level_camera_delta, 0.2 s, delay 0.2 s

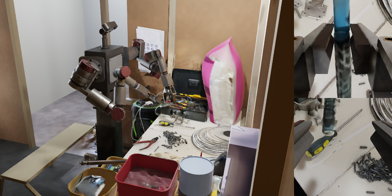R 73 662 1748, 72 63 28, 46 -13 -88, 58. L 187 695 1827, 30 93 -22, 40 -33 -86, 17. Camera 881, 0 34 94, 100 0 0

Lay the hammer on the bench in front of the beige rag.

R500472531504501491499 L500500500500500500483
